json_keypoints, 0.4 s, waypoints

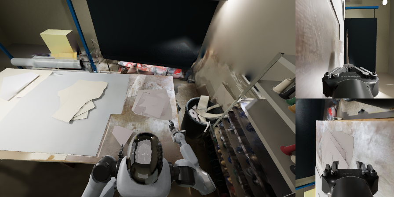R 549 -242 107, 82 17 -55, -54 -11 -84, 55. L 278 236 78, 100 4 -4, 4 0 100, 2. Camera -130 -2 1260, 66 1 -75, 6 -100 3
{"right": {"points": [450.8, -262.1, 172.7, 569.2, -237.6, 138.2, 528.7, -245.9, 75.3]}, "left": {"points": [158.1, 230.7, 82.7, 278.3, 235.8, 89.2, 277.5, 235.9, 67.2]}}

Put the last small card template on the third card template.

{"right": {"points": [417.3, -306.8, 185.9, 536.5, -284.3, 152.0, 495.3, -292.1, 88.1]}, "left": {"points": [212.4, 206.6, 86.1, 332.8, 206.5, 87.9, 331.5, 206.5, 67.9]}}
